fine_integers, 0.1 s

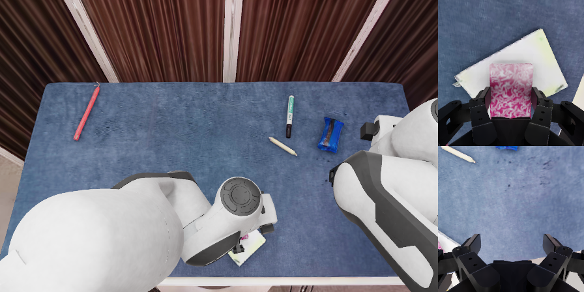R 383 -309 202, 0 0 -100, -18 -98 0, 85. L 314 -35 40, -1 1 -100, -97 -22 1, 53. Camera 181 -1 884, 40 0 -91, 1 -100 1
38253,-30885,20219,-31275,2848,54,8491,31371,-3492,4035,24559,-19590,-260,5323

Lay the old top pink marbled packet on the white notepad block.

38228,-30870,20209,-31271,2857,56,8493,31557,-4304,3149,24803,-19256,-54,1317
